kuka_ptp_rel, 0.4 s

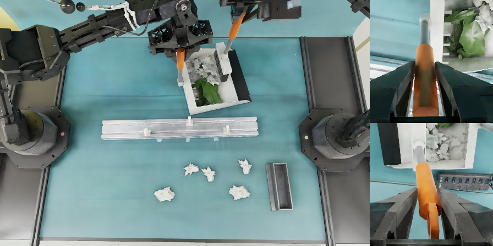R joints -40 7 -15 8 93 -142, 243 -136 286, -4 17 -98, -21 96 18, 19. L joints 23 30 -35 -1 95 -81, 189 10 198, -1 1 -100, 24 -97 -1, 18. Camera -167 -14 786, 27 1 -96, 1 -100 -1

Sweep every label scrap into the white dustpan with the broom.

R: PTP_REL {A1 5.19, A2 -7.29, A3 4.43, A4 -2.81, A5 3.24, A6 9.83}
R: GRIP(0.0)
L: GRIP(0.0)
